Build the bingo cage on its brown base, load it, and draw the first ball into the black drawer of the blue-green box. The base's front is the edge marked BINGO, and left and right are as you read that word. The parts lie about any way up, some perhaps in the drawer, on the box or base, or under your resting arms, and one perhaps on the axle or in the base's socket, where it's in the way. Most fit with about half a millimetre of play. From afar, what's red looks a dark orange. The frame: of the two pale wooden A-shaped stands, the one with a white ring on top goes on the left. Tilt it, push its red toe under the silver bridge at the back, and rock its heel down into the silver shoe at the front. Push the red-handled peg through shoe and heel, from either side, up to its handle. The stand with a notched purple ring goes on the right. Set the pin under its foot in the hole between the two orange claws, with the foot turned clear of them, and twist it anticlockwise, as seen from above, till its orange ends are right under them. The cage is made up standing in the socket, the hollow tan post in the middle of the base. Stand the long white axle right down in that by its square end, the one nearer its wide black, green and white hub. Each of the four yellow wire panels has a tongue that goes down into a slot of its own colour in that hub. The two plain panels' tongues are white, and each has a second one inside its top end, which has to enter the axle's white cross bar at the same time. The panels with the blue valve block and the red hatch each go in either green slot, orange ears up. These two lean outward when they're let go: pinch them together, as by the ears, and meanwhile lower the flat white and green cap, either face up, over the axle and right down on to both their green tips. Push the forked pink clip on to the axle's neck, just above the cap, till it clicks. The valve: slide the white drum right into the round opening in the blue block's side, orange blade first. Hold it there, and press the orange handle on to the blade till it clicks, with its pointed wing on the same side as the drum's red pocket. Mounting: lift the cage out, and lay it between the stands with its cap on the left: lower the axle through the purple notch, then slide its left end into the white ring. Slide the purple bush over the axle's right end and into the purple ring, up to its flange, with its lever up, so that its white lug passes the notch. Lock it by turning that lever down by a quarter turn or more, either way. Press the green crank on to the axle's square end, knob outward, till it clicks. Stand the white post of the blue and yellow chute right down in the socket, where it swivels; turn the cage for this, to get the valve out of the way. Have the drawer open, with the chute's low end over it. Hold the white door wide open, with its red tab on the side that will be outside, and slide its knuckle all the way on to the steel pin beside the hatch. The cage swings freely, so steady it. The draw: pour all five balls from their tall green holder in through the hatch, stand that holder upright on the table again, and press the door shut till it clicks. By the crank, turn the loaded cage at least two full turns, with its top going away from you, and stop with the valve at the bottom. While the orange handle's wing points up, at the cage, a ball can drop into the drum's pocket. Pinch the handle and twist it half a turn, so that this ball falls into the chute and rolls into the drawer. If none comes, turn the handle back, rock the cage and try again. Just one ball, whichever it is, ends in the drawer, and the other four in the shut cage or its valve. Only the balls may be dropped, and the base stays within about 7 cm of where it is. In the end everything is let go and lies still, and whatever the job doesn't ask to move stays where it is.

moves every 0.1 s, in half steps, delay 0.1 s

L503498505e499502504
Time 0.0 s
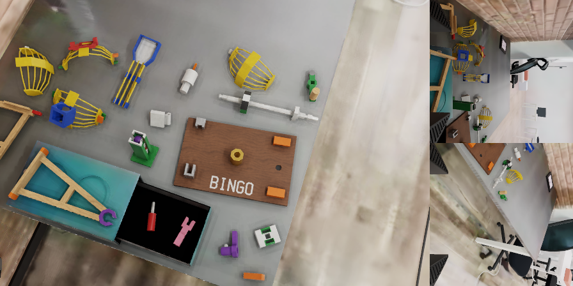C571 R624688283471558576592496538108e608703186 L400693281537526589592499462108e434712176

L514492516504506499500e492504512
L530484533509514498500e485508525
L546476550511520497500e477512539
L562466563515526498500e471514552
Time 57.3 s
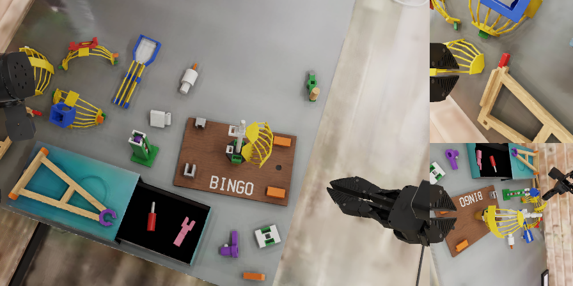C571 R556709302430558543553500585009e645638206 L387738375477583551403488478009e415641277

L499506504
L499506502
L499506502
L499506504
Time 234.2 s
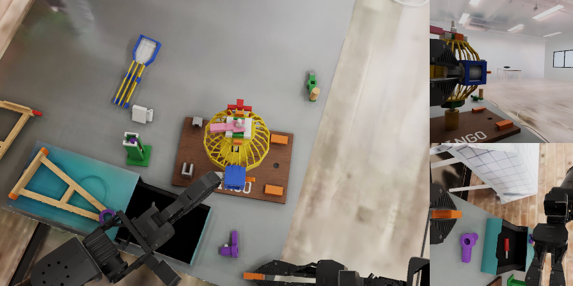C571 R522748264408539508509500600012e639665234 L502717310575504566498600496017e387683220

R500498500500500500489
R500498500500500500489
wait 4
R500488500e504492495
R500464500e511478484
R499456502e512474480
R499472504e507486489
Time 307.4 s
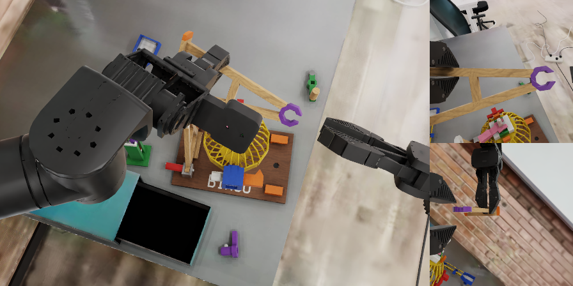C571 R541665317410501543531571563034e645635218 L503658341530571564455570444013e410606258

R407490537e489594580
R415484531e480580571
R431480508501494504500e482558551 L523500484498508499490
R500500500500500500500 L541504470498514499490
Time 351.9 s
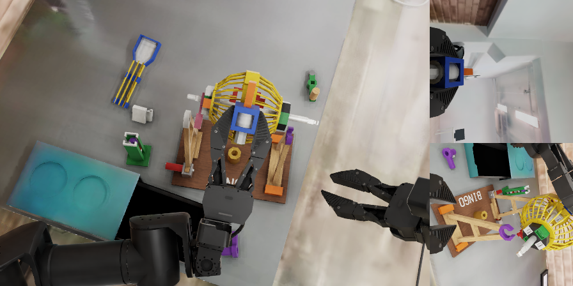C571 R554709304430557543553500585032e644655202 L514670325519467592598505481040e413695256

L504512493493498496490e510514494
hold
hold
hold
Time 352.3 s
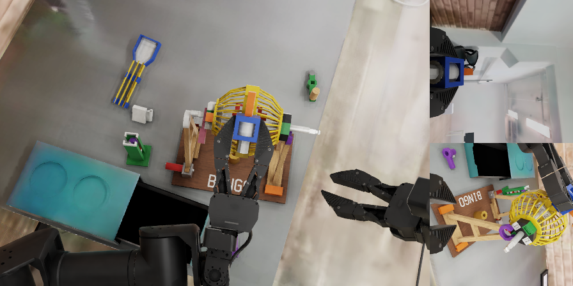C571 R554709304430557543553500585032e644655202 L515674324516473595599501483040e416698255

hold
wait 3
L499502498
L497504495
L497508495
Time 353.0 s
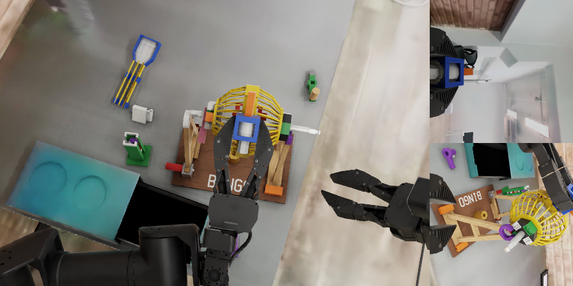C571 R554709304430557543553500585032e644655202 L514674324517472595599501483040e416698254

L499510496e502518478
L501510496e504522476
L498510499
L500506500
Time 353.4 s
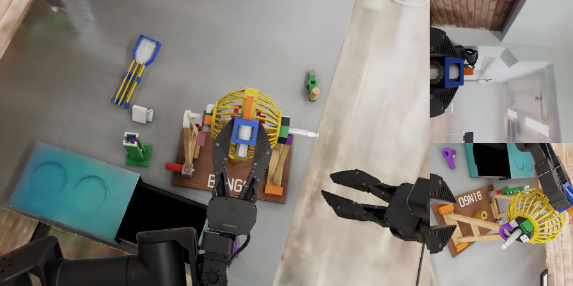C571 R554709304430557543553500585032e644655202 L514676323517472595599501483040e415700251

L502506501
L502508499
L502508499e505516483
L502510499e505518481
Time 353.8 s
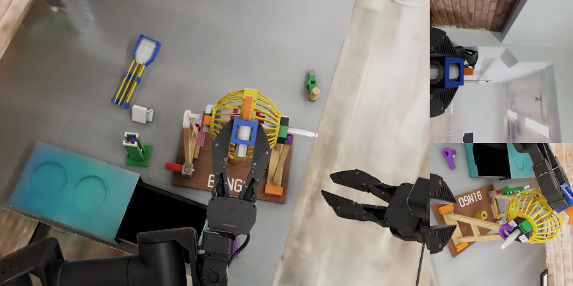C571 R554709304430557543553500585032e644655202 L514677323517472594599501483040e416701250

L498510499
L500508500
L502506499
L502506499
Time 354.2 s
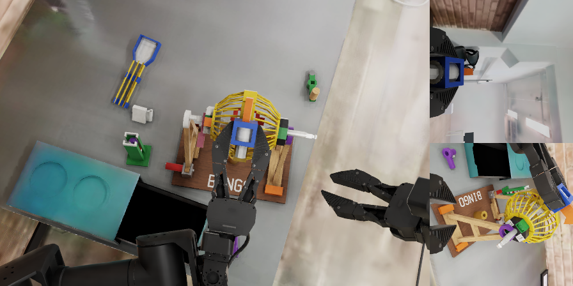C571 R554709304430557543553500585032e644655202 L514678323516472595599501483040e416703248

L502502499
hold
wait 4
L502504499
L501506498
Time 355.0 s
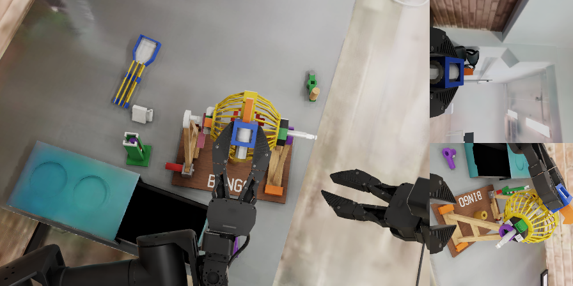C571 R554709304430557543553500585032e644655202 L514679323517472595599501483040e416703248

L500508500
L500510500
L500510500
L500510500e504512485
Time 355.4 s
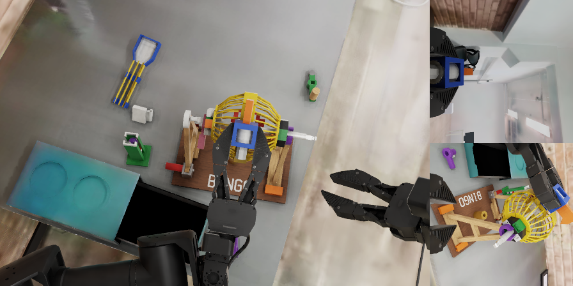C571 R554709304430557543553500585032e644655202 L514680323517472595599501483040e416704247

L500508500e504512485
L498510501
L498504501
hold
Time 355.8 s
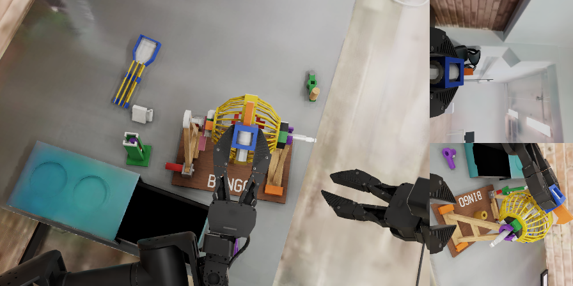C571 R554709304430557543553500585032e644655202 L514682323517472595598501483040e417705245

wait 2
L496498501
L493498502502500499490
L493498502
L493500502
L493500502
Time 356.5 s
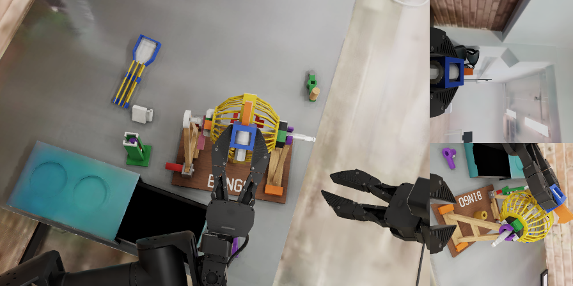C571 R554709304430557543553500585032e644655202 L514682323517471594598500483040e416705245

L491500502
L496500501
hold
hold
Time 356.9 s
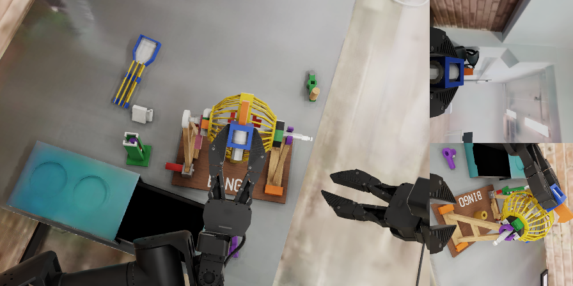C571 R554709304430557543553500585032e644655202 L512682323517471594598501483040e415704245

hold
L496500501
L493500502
L491500502
L491500502
L491500502
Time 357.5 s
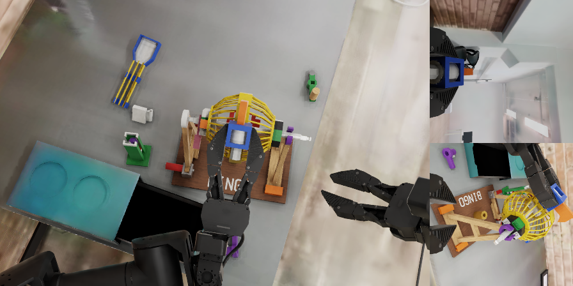C571 R554709304430557543553500585032e644655202 L512682323517471594598500483040e414704244

L493500502
L496500501
hold
hold
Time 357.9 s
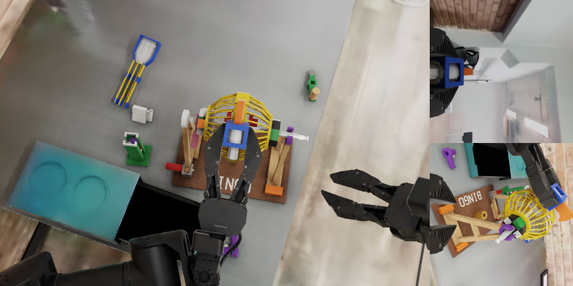C571 R554709304430557543553500585032e644655202 L511682324517471594598500483040e414704244

hold
hold
hold
hold
